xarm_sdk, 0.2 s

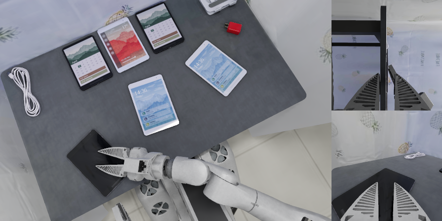R 243 258 22, 47 80 -39, 86 -50 1, 39. L 71 273 3, 100 9 0, 0 -1 100, 38. Base. Camera 169 55 774, 18 -8 -98, -41 -91 0
right.set_servo_cartesian([242.6, 257.7, 21.8, 179.0, -67.3, 60.7])
right.set_gripper_position(274)
left.set_servo_cartesian([71.0, 272.6, 2.9, 89.8, -0.4, 94.9])
left.set_gripper_position(269)
base.move(0.0, 0.0, 0.0)

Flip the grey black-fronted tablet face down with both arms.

right.set_servo_cartesian([220.1, 261.5, 21.7, 179.1, -67.3, 60.7])
right.set_gripper_position(285)
left.set_servo_cartesian([70.9, 272.3, 3.0, 89.9, -0.3, 94.9])
left.set_gripper_position(283)
base.move(-0.1, 0.1, 0.0)
